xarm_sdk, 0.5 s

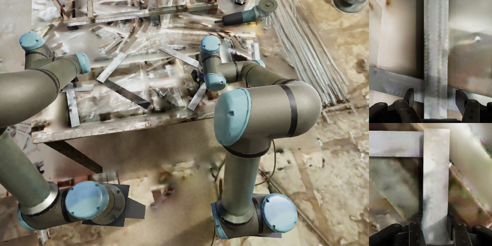R 562 -67 18, 2 -1 -100, -45 -89 0, 36. L 518 585 24, 0 0 -100, 37 -93 0, 64. Camera -47 -3 1017, 38 2 -92, 6 -100 1
right.set_servo_cartesian([561.7, -66.9, 18.1, -179.8, -1.3, -26.7])
right.set_gripper_position(352)
left.set_servo_cartesian([517.7, 585.3, 23.7, -179.9, -0.1, 21.5])
left.set_gripper_position(626)

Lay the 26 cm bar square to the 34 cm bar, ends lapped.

right.set_servo_cartesian([561.3, -66.9, 17.4, -179.9, -1.3, -26.7])
right.set_gripper_position(484)
left.set_servo_cartesian([516.9, 584.6, 20.0, -179.9, 0.0, 21.5])
left.set_gripper_position(469)
